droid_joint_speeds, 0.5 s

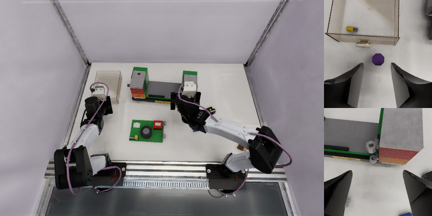R joints 50 80 52 -4 44 23, 325 -88 175, 92 2 -39, 3 -100 2, 89. L joints 7 65 26 11 3 1, 333 342 103, 88 7 -47, 8 -100 0, 48. Camera -173 12 956, 50 1 -87, 2 -100 -1

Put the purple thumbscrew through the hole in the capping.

[0.00, 0.00, 0.00, 0.00, 0.00, 0.00, 0.00, 0.00, 0.00, 0.00, 0.00, 0.00, 0.00, 0.45]
